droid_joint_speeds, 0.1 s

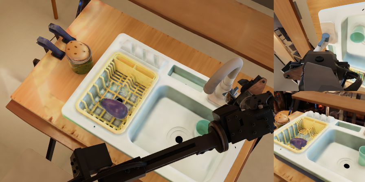R joints -40 19 -22 36 74 57, 391 -208 175, 57 25 -78, -81 28 -51, 25. Camera 52 -165 790, 36 20 -91, 48 -87 0

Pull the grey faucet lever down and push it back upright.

[0.05, 0.09, -0.04, -0.03, -0.06, 0.05, 0.49]
